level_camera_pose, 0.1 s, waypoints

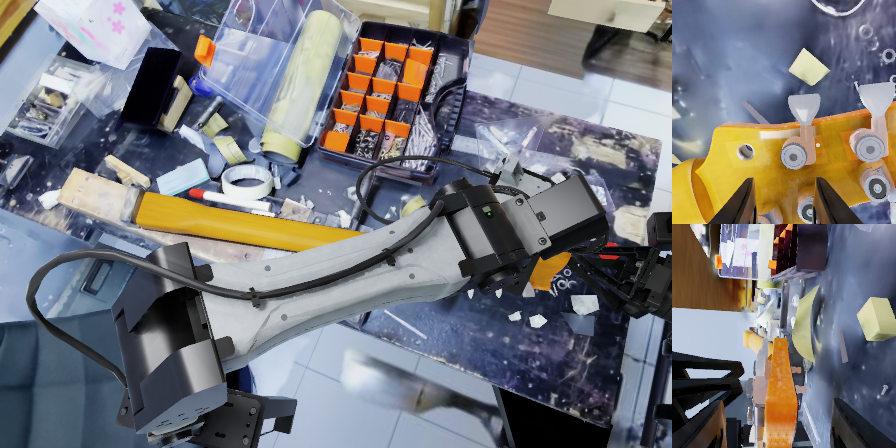R 257 614 170, -83 18 53, 24 97 3, 51. L 136 592 182, 22 93 31, 87 -5 -48, 29. Camera 721, -9 93 35, 100 10 0
R564654293417518553524597503051 L534648296522593531587495452029

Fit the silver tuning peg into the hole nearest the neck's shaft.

R569654290415524548527596500019 L531642296518586547582513444030
